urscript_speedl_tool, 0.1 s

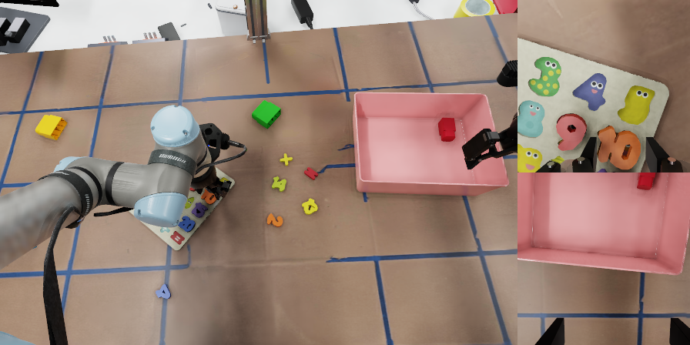R 380 557 254, 0 100 0, 100 0 4, 87. L -173 784 298, 0 100 -1, 94 0 -33, 46. Camera 808, -6 91 41, 100 6 0

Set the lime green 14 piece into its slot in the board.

speedl(in_tool([0.000, 0.000, 0.000, 0.00, 0.00, 0.00]), a=5) # right
rq_move(0) # right
speedl(in_tool([0.100, 0.224, -0.048, 0.01, 0.01, 0.23]), a=5) # left
rq_move(122) # left
